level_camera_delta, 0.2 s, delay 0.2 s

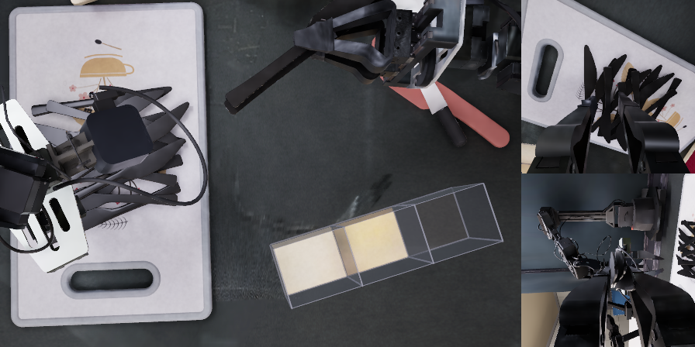R 48 489 147, -99 0 12, 0 100 0, 10. L -197 625 22, 1 100 0, -46 0 89, 22. Camera 709, 2 100 7, 100 -2 0

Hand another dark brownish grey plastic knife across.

R500500500500500500490 L489529495500500501499
